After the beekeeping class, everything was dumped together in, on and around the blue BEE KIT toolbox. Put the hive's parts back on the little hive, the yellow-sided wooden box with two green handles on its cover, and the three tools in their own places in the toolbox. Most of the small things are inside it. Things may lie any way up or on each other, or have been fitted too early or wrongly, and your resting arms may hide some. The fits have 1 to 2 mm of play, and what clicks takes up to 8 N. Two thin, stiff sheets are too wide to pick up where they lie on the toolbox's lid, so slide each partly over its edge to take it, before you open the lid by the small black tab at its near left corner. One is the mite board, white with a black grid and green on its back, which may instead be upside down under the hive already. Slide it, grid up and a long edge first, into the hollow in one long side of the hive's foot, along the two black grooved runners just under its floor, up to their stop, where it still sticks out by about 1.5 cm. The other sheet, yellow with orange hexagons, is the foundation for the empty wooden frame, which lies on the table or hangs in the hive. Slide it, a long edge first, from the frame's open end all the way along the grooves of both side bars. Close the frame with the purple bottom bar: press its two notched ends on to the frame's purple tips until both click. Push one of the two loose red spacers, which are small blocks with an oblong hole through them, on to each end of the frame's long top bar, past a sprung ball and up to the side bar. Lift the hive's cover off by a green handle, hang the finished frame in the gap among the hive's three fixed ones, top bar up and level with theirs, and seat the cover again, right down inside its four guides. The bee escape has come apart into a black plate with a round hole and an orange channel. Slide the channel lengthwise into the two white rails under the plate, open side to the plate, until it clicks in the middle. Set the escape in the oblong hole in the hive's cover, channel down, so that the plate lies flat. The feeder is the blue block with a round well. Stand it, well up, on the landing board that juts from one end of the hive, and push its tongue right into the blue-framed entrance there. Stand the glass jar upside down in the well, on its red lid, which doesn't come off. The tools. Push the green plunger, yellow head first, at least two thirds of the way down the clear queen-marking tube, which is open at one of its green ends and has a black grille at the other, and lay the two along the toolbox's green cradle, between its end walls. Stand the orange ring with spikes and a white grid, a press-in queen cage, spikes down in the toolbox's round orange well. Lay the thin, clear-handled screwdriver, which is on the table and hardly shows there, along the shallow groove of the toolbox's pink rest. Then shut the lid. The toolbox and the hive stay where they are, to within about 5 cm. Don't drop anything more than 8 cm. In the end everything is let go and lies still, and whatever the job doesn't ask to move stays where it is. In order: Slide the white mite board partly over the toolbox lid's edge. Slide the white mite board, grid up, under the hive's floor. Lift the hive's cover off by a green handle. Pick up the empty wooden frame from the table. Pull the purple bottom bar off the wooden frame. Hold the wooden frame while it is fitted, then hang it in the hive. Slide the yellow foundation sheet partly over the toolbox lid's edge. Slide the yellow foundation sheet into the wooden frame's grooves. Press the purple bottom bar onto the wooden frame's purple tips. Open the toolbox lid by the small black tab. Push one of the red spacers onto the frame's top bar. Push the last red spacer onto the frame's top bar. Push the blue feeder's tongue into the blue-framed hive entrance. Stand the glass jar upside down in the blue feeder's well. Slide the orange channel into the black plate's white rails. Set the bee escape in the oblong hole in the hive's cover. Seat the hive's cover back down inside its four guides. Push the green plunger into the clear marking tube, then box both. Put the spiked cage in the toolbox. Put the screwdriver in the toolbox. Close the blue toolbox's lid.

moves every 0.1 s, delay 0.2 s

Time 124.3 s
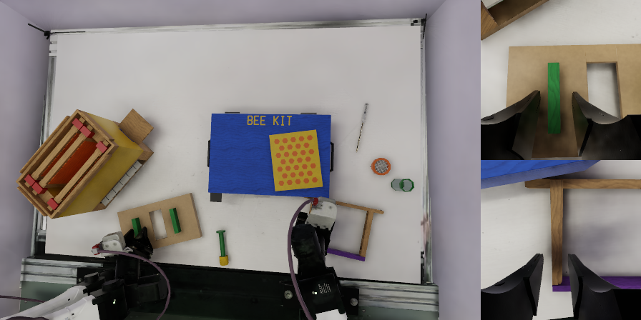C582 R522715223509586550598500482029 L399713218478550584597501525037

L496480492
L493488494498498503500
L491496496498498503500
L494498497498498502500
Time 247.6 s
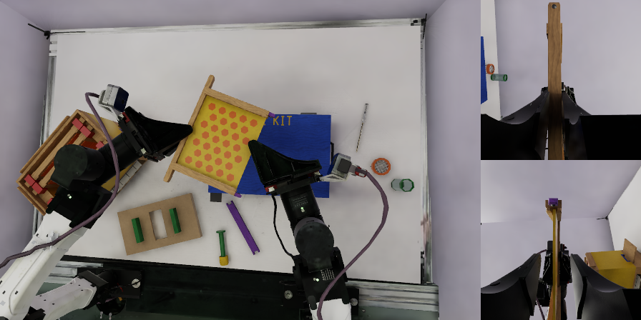C582 R492638270467503594496600495035 L461638279581507559505400506014

R503501491
R503500490
R503499491
R502500494
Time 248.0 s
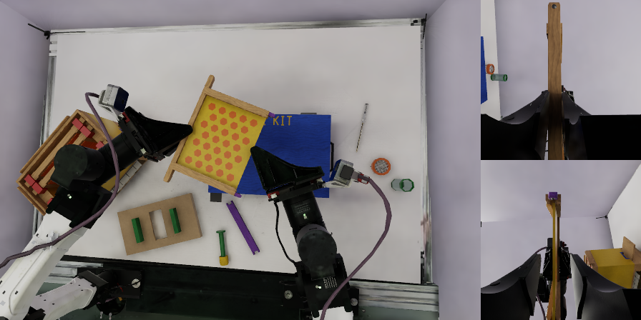C582 R493638267467503594496600495035 L461638279581507559505400506014

R501501497
R500502499
R500502499
hold
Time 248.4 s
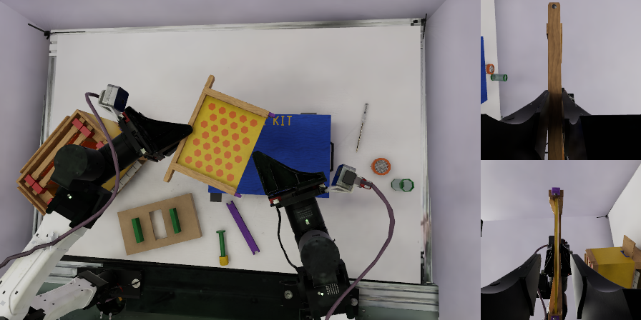C582 R494638266467503594496600495035 L461638279581507559505400506014

hold
hold
hold
R502500495
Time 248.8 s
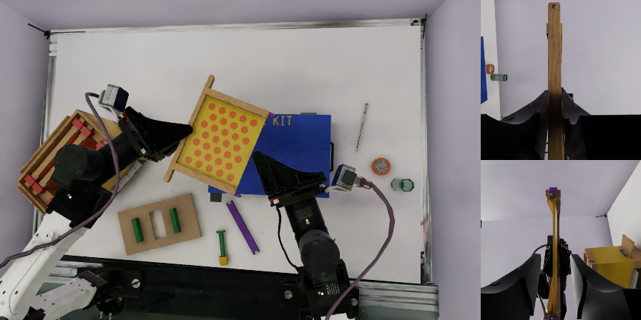C582 R494638265467504594496600495035 L461638279581507559505400506014

R504500491
R507500481500499499500
R509498474500499498500
R512498465500498497500
